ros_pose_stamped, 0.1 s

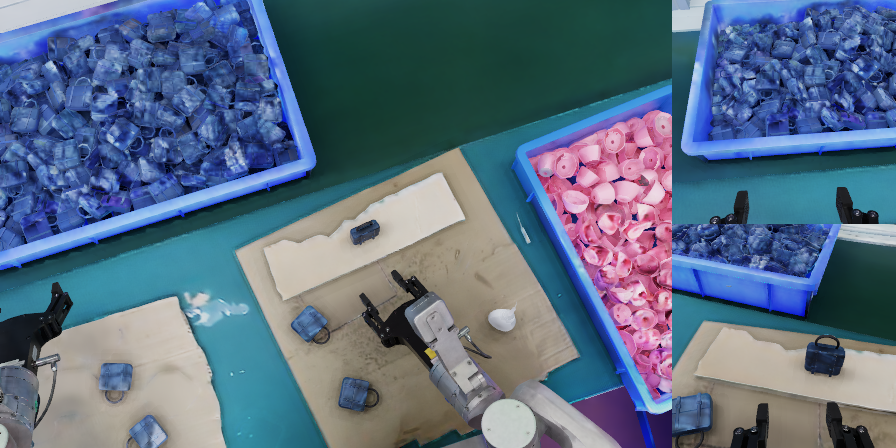R 326 -86 68, 86 29 -42, 33 -94 3, 45. L 431 345 158, 78 -3 -62, -3 -100 1, 70. Camera 159 35 1098, 26 -8 -96, -30 -95 0
right_pose: {position: {x: 0.3259, y: -0.0865, z: 0.0676}, orientation: {x: -0.830, y: -0.146, z: -0.533, w: 0.079}}
right_gripper: {position: 0.0453}
left_pose: {position: {x: 0.4309, y: 0.3447, z: 0.1585}, orientation: {x: 0.901, y: -0.012, z: 0.434, w: 0.010}}
left_gripper: {position: 0.0700}

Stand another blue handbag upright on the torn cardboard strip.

right_pose: {position: {x: 0.2599, y: -0.0818, z: 0.0639}, orientation: {x: -0.805, y: -0.269, z: -0.510, w: 0.139}}
right_gripper: {position: 0.0644}
left_pose: {position: {x: 0.4310, y: 0.3445, z: 0.1587}, orientation: {x: 0.901, y: -0.013, z: 0.434, w: 0.010}}
